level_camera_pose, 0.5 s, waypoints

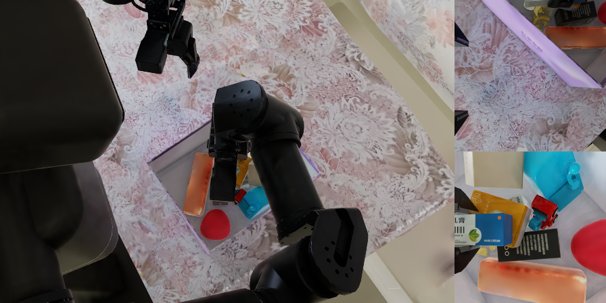R 9 870 304, 5 99 11, -99 4 9, 31. L -117 774 470, -4 98 -17, -98 0 21, 70. Camera 955, 0 94 34, 100 0 0
R502717326505599511401504509031 L471693367496598483402500521070

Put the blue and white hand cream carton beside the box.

R502712326505599511401504513000
